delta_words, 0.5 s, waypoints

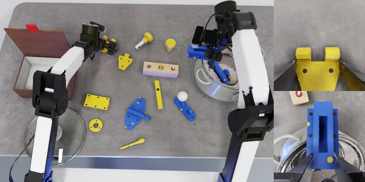R 274 687 466, 2 96 27, 32 -27 91, 28. L -132 870 639, 31 71 64, 90 0 -44, 63. Camera 882, 1 91 41, 100 -1 0

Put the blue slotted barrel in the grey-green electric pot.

R right 77 up 17 near 31 tipnear 2 cw 3 tipright 7 close 28 L close 41
